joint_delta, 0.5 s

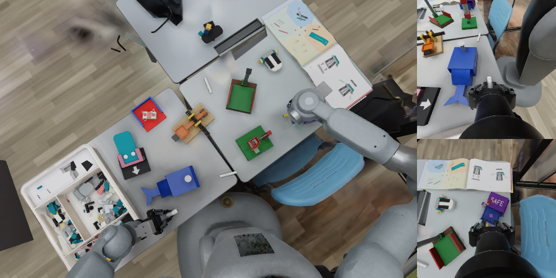R joints 11 38 -58 96 153 15 79, 490 -287 77, 14 -22 -97, -84 -55 0, 32. L joints 142 -20 -58 -126 -13 10 28, 145 242 15, 14 -48 -87, -96 -28 0, 18. Camera 257 85 1165, 14 -2 -99, -10 -100 0

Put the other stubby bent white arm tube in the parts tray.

R503470494514490428473501 L500503498499499505504482
